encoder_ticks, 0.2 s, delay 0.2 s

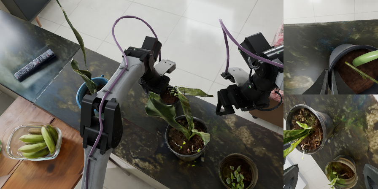R joints 23 110 105 -78 -24 4, 327 -95 215, -5 42 -91, 34 -85 -41, 80. L joints -17 143 126 -64 11 14, 486 129 60, 9 -22 -97, -53 -83 14, 4. Camera -37 6 947, 49 19 -85, 8 -98 -17
2315,3294,3240,1159,1779,2093,80,1855,3673,3477,1319,2168,2207,4

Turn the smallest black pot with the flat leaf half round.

2315,3294,3240,1159,1779,2093,80,1856,3675,3472,1336,2189,2213,0
